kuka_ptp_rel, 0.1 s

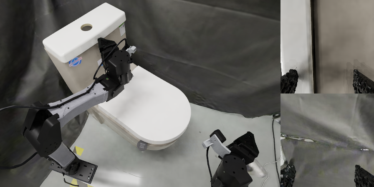R joints 37 36 34 -15 60 -76, 252 -304 578, 90 -40 -15, 14 -5 99, 70. L joints -24 95 74 22 -75 91, 445 296 645, 63 78 -1, -2 1 -100, 66. Camera -6 0 1156, 48 13 -86, 30 -95 2

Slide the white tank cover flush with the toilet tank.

R: GRIP(70.1)
L: PTP_REL {A1 0.32, A2 0.01, A3 -0.10, A4 0.11, A5 0.33, A6 0.00}
L: GRIP(66.1)
